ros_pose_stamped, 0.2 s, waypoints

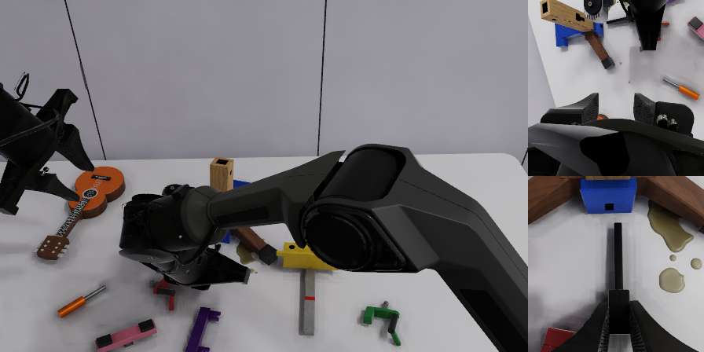R 353 42 17, 46 -20 -87, -36 -93 2, 14. L 385 191 174, 26 -40 -88, -84 35 -41, 37. Camera -181 -3 618, 78 -6 -62, -8 -100 0
right_pose: {position: {x: 0.3531, y: 0.0418, z: 0.0167}, orientation: {x: 0.950, y: -0.175, z: 0.251, w: 0.058}}
right_gripper: {position: 0.0137}
left_pose: {position: {x: 0.3853, y: 0.1914, z: 0.1741}, orientation: {x: -0.513, y: 0.822, z: -0.247, w: 0.004}}
left_gripper: {position: 0.0371}

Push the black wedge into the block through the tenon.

right_pose: {position: {x: 0.3550, y: 0.0451, z: 0.0194}, orientation: {x: 0.951, y: -0.168, z: 0.255, w: 0.052}}
right_gripper: {position: 0.0000}
left_pose: {position: {x: 0.3852, y: 0.1913, z: 0.1741}, orientation: {x: -0.512, y: 0.823, z: -0.246, w: 0.004}}
left_gripper: {position: 0.0374}
